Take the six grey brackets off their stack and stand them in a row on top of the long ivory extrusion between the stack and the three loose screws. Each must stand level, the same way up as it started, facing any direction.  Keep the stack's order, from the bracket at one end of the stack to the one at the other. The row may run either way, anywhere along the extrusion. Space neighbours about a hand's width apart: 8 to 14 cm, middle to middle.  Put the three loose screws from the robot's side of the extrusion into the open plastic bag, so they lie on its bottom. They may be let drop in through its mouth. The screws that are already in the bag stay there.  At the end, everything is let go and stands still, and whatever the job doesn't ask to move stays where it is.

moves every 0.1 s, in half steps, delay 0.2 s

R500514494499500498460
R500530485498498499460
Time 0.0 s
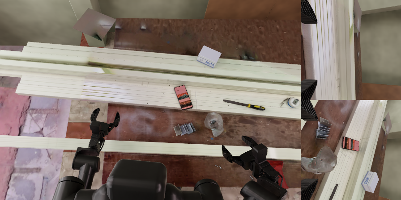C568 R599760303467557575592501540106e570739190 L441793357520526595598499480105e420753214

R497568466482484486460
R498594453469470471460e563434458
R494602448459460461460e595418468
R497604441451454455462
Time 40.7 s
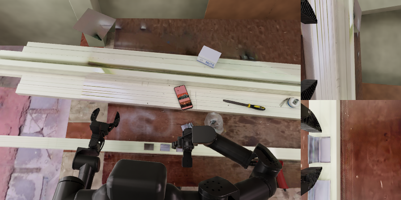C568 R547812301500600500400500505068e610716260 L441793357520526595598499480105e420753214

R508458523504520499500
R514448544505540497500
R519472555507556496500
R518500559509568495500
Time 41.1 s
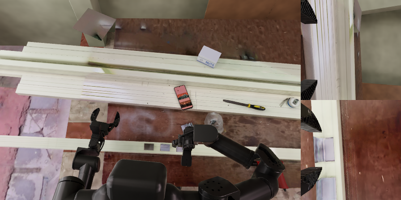C568 R547806303501600500401501515069e611715259 L441793357520526595598499480105e420753214

R518514551507572494500
R513516550505572497500
R516518552505572497500e465556499
R516520554507572494500e455562504
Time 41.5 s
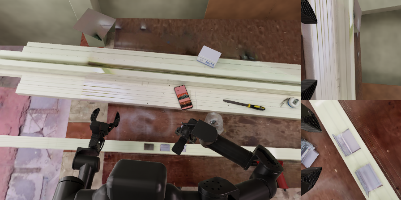C568 R551806315506600504421502561069e609718259 L441793357520526595598499480105e420753214

R511526551505566497500
R512528553505558497500
R510524539503532497500
R504518524500510500500
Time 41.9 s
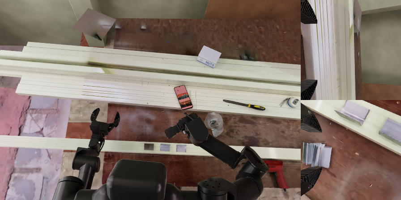C568 R555810327512599504460501592069e601728260 L441793357520526595598499480105e420753214

R506506513
R502498508
R500496506
R499496504
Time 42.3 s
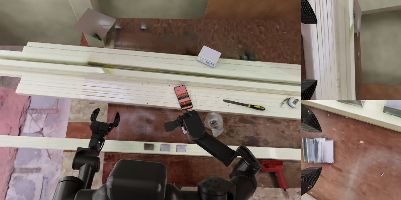C568 R556814331513599503469501595069e597731262 L441793357520526595598499480105e420753214

R499498504
R499498504
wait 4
R504506501497500511500
R509514502494500522500
R521522503494502518500
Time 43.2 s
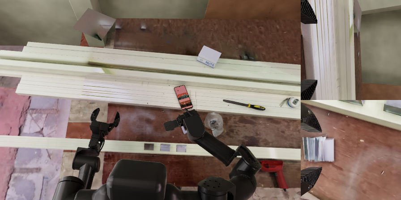C568 R555814331511599503469500595069e597731262 L441793357520526595598499480105e420753214

R517528502497502511500
R510528497
R509528495
R501522496
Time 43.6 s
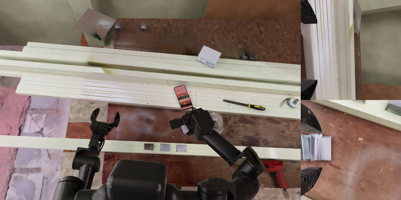C568 R557818332499600500469499595069e599730261 L441793357520526595598499480105e420753214

R500516492
R498510494
R500506494
R501504496
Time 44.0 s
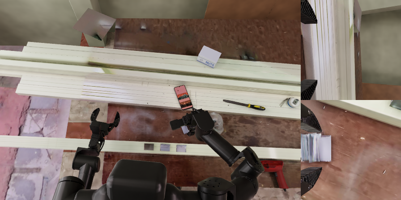C568 R558821332498600500470499595069e599731261 L441793357520526595598499480105e420753214

R501504496
R501504496
R501504496
R501502498
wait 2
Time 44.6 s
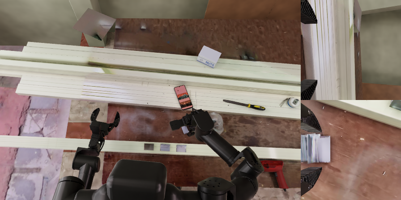C568 R557821332498600500469499595069e599731261 L441793357520526595598499480105e420753214

R500500500500500500460
R500500500500500500460
R500500500500500500460
R499500498500500500460
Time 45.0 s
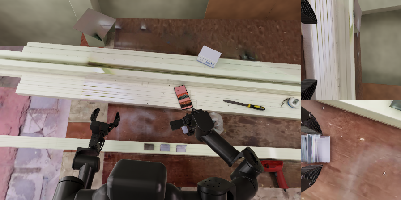C568 R557821332499600500469500595060e599731261 L441793357520526595598499480105e420753214

R498490499500500500460
R497480497500500500460
R497450490500484500490
R497426482500468500490
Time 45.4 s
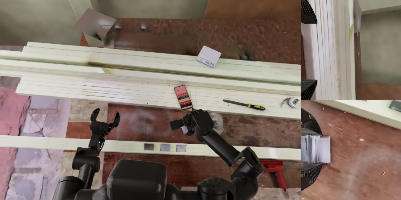C568 R557821332499600500469500595057e599731261 L441793357520526595598499480105e420753214

R511434470502444499490
R521452455504428499490
R533474444501426498490
R531484444502424499490
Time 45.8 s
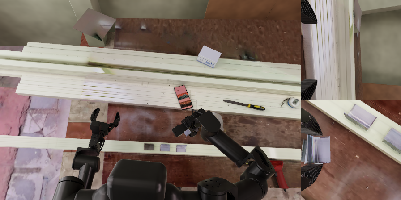C568 R557810327498600499447500585057e605724259 L441793357520526595598499480105e420753214

R533490444502424499490
R536492441499426498490e522466482
R535500437499434498490e519472478
R536508434502444499490
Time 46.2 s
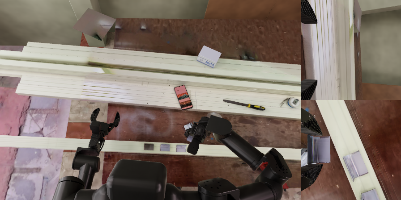C568 R564807312500600500407500536057e614711254 L441793357520526595598499480105e420753214

R528516449500470500490
R517522464498492501490
R504518482
R500514492
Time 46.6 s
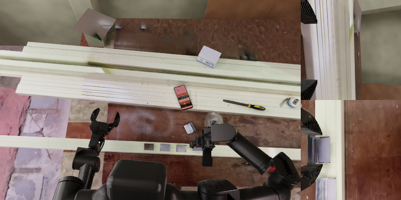C568 R570809302500600500400500505057e617706251 L441793357520526595598499480105e420753214

R498508501
R498506501
hold
hold
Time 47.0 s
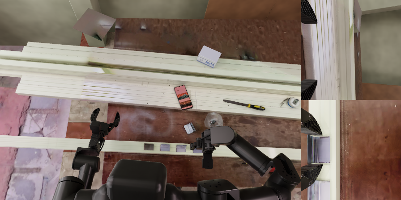C568 R571812300500600500400500504057e617707250 L441793357520526595598499480105e420753214

hold
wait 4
R498500501500500500514
R500498500500500500514
R500498500500500500512
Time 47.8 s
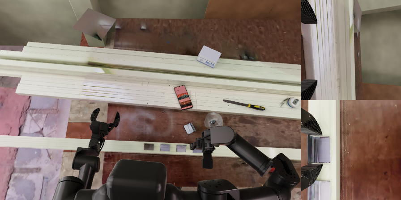C568 R571812300500600500400500504057e617707250 L441793357520526595598499480105e420753214

R500496500499500498505
R502480499
R499464502
R493458537506526498500
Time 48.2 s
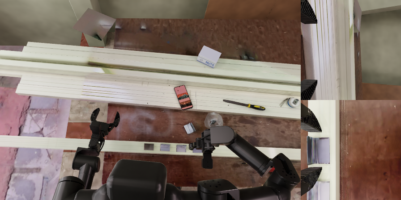C568 R571811299500600499400500504069e617707250 L441793357520526595598499480105e420753214

R484458564507552496500
R478482572509570495500
R473506576511578495500
R470520566509580495500
